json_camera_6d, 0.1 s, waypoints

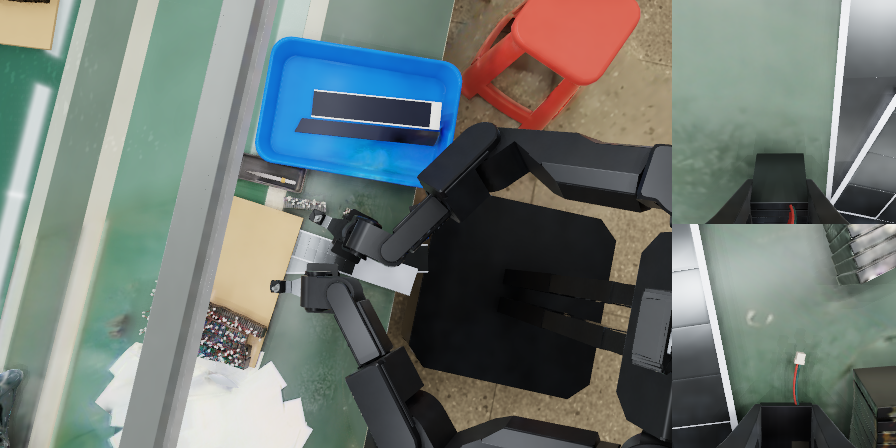R 22 23 1119, -20 -4 98, 45 -89 6, 23. L -21 137 1098, 10 6 99, 3 -100 6, 23. Camera 1133, 0 -6 -100
{"right": {"position": [0.022, 0.023, 1.119], "rotation": [-0.871, -0.450, -0.198, 0.448, -0.892, 0.059], "gripper": 0.023}, "left": {"position": [-0.021, 0.137, 1.098], "rotation": [-0.994, -0.024, 0.105, 0.030, -0.998, 0.057], "gripper": 0.023}}

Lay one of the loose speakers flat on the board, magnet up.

{"right": {"position": [0.016, 0.013, 1.071], "rotation": [-0.873, -0.442, -0.208, 0.442, -0.896, 0.049], "gripper": 0.019}, "left": {"position": [-0.020, 0.137, 1.098], "rotation": [-0.994, -0.034, 0.108, 0.039, -0.998, 0.045], "gripper": 0.019}}
